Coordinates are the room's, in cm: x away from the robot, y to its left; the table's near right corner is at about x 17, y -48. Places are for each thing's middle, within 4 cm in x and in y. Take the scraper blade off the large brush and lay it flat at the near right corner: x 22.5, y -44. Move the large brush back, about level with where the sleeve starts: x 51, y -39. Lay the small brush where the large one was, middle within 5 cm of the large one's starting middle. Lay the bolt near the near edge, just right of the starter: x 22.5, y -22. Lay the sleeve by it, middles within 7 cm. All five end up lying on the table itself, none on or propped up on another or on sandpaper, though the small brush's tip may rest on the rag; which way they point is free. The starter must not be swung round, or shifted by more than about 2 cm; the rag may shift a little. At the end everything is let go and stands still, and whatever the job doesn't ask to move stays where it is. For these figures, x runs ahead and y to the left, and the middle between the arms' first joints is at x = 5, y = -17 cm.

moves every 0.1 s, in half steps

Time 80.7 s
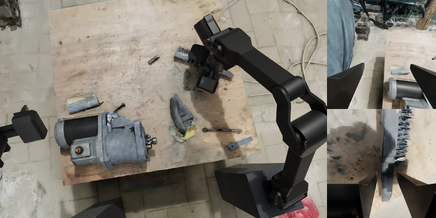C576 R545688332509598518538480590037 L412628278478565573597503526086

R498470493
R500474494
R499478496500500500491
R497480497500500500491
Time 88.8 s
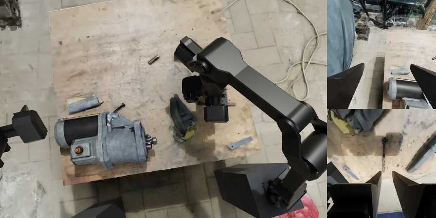C576 R543670302528596500502500600020 L412628278478565573597503526086

R494484499
R498496500
hold
hold
R483506502499496506500
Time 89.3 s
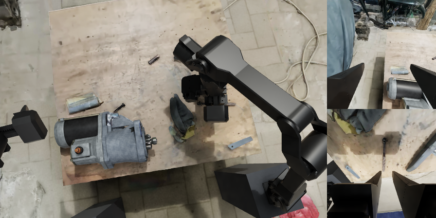C576 R542668302528596499502500600020 L412628278478565573597503526086

R440522510495484519500
R382540518493466537500
R332550520491448553500
R298552516495436563500
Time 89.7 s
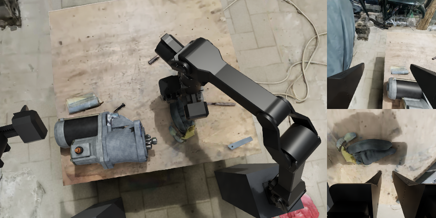C576 R516677305501600498477502597020 L412628278478565573597503526086

R287546505498430567500
R294536490502428566500
R320524478503434561500
R362514474506446549500
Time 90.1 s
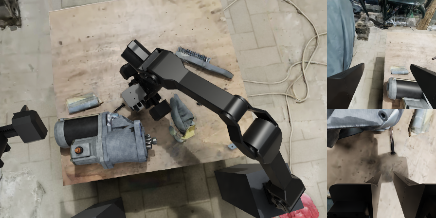C576 R477685303461591489438483577020 L412628278478565573597503526086

R416506481505466530500
R467500494503486513500
R492498500
hold
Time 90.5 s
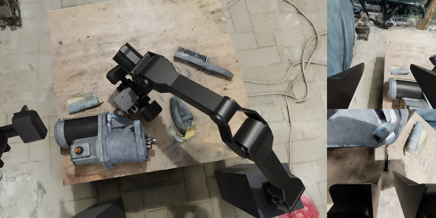C576 R469686301454587486432476570020 L412628278478565573597503526086

hold
hold
R496510499
R490520500500498500500
R486528499
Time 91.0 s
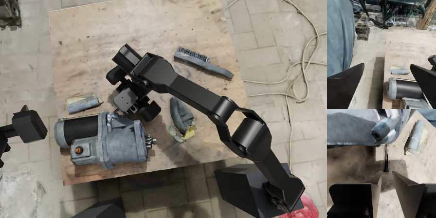C576 R469688301454587485432476569020 L412628278478565573597503526086

R486520497500498500500
R492512498
R494508499
R496504499500500500480
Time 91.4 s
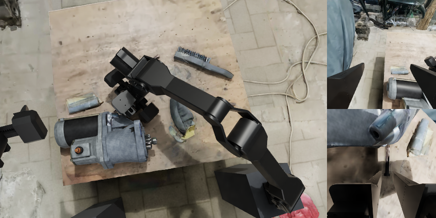C576 R467691301454588485432476569015 L412628278478565573597503526086

R498504500500500500480
R500502502500500500490
R500502500500500500491
R510498502500500500491
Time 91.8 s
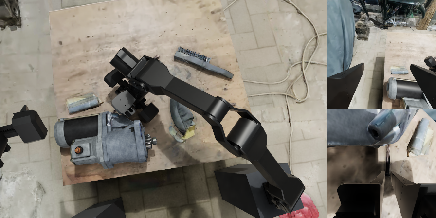C576 R467691301454587485432476569009 L412628278478565573597503526086

R521496505500500498491
R529492507
R527490507
R525494506
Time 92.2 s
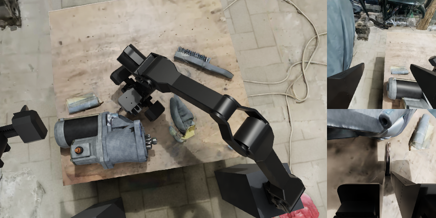C576 R472690302455588485432477569009 L412628278478565573597503526086

R517494504
R515494506
R515492506
R517492506
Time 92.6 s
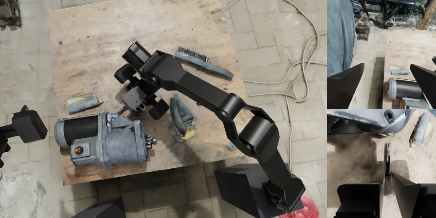C576 R475688303455588485432477569009 L412628278478565573597503526086

R516494504
R514494503
R512494503
R510494502
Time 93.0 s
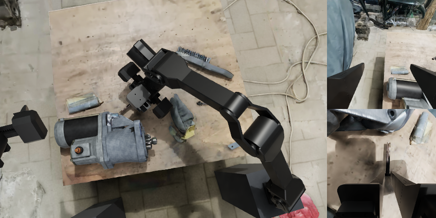C576 R478687304455588485432476569009 L412628278478565573597503526086

R510494502
R510496502
R508496502
R508496502
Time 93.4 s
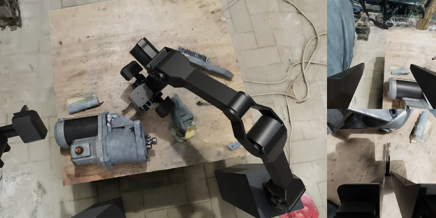C576 R480686304455588485432476569009 L412628278478565573597503526086

R510496502
R508494502
R508496502
R508496502
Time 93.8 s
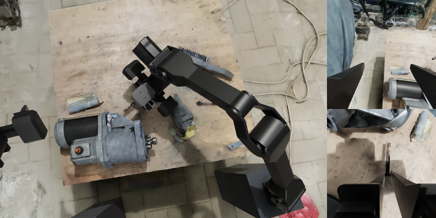C576 R482686305455588485432477569009 L412628278478565573597503526086

R508496502
R508496502
R506498501
hold
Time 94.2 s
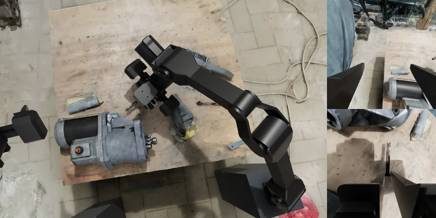C576 R483685305454588485432476569009 L412628278478565573597503526086

hold
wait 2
R509492496
R532478487497506497491
R564460473493512496491
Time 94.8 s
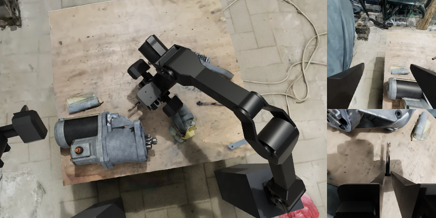C576 R487682303455588485433478571009 L412628278478565573597503526086

R591450457489518495491
R611450443487522493491
R618458432487522493491
R615470426489522493491
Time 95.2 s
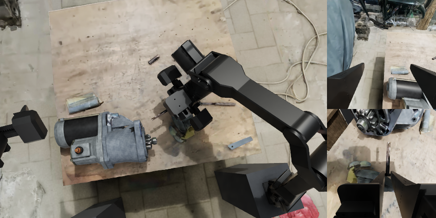C576 R509672292457589484443487581009 L412628278478565573597503526086

R602484429489520493491
R581492440491516494491
R550498463495510497491
R520500484
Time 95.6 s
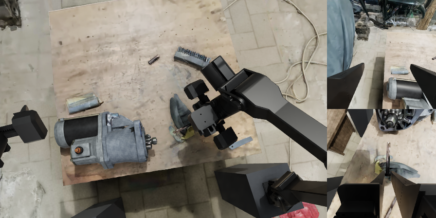C576 R523670282458589484451492587009 L412628278478565573597503526086

R503500497
hold
hold
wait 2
R498508493498502500491
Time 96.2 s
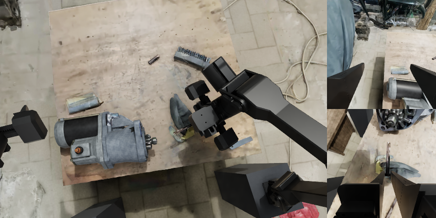C576 R523671281458589484451493587009 L412628278478565573597503526086

R493530471497508497491
R487554443495512497492
R488568425491516496491
R495570422491516496491
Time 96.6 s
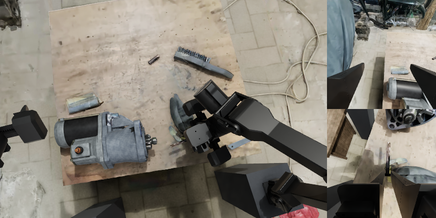C576 R522681270459590484459498591009 L412628278478565573597503526086

R499560430493514496491
R503540453497510497491
R501516480
hold
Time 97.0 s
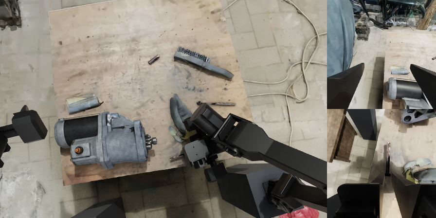C576 R522688262460590484464501593009 L412628278478565573597503526086

hold
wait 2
R496508501
R490520498
R491520496
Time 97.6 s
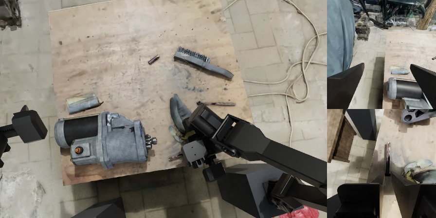C576 R521690262460590484464500593009 L412628278478565573597503526086

R495512497
R498504500498500500514
R500502500498500500514
R500502500500500500513
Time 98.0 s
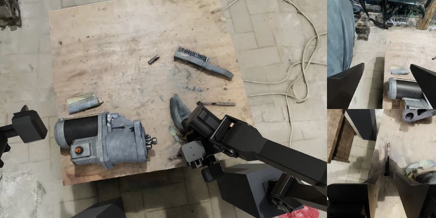C576 R521691261460590484464501593024 L412628278478565573597503526086

hold
R504490501
R510480502
R511472505
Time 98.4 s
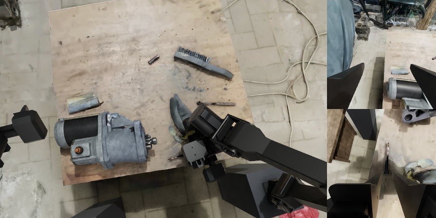C576 R522689262460590484464501593021 L412628278478565573597503526086

R511476505
R511476505500500500539
R511474505500500500539
R513472505500500500525
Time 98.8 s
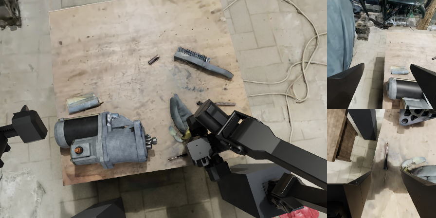C576 R524684262460590484464501593059 L412628278478565573597503526086

R513472505
R511476505
R505488503
hold
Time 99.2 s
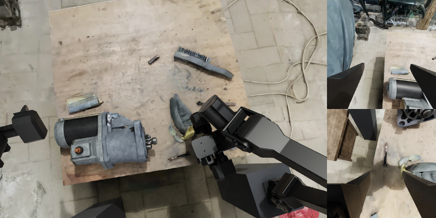C576 R526680263460590484464501593059 L412628278478565573597503526086

hold
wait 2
R497498505500502500500
R485496525502512500500
R469492550502524499500
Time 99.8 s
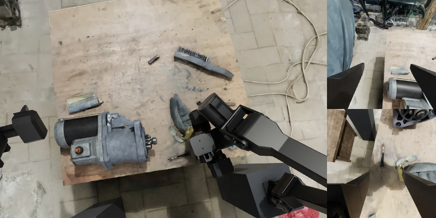C576 R524680266459590486468500595059 L412628278478565573597503526086

R455490580503536497500
R446490600501544496500
R439492621502554499500
R434496632504560501500
